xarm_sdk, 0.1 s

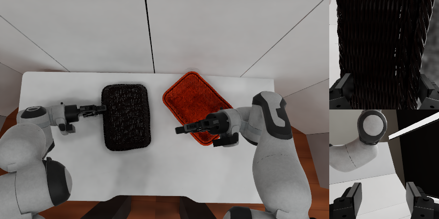R 465 -109 356, -21 87 44, 11 -43 90, 47. L 558 227 71, 20 -95 -23, -6 22 -97, 67. Camera 403 -46 1101, 16 0 -99, 4 -100 0
right.set_servo_cartesian([465.3, -108.6, 356.0, 63.7, -0.4, -166.1])
right.set_gripper_position(473)
left.set_servo_cartesian([558.3, 226.9, 71.1, -103.1, -0.6, -168.0])
left.set_gripper_position(667)

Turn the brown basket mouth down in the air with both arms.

left.set_servo_cartesian([545.6, 228.7, 52.8, -116.5, -0.5, -170.0])
left.set_gripper_position(679)
